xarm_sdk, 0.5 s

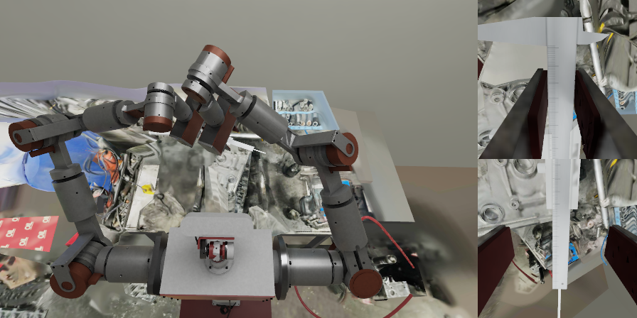R 358 -20 613, 27 -23 -93, 86 -37 35, 60. L 429 76 549, 29 -26 -92, 85 -37 37, 16. Camera -116 -35 1268, 52 -1 -85, 1 -100 2
right.set_servo_cartesian([358.0, -19.5, 613.2, 159.6, 5.8, 64.9])
right.set_gripper_position(605)
left.set_servo_cartesian([429.1, 76.1, 548.7, 158.1, 6.3, 63.9])
left.set_gripper_position(160)

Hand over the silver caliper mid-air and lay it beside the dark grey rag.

right.set_servo_cartesian([358.1, -19.8, 613.1, 159.6, 5.9, 64.8])
right.set_gripper_position(607)
left.set_servo_cartesian([496.4, 76.3, 574.7, 158.4, 0.8, 61.2])
left.set_gripper_position(0)
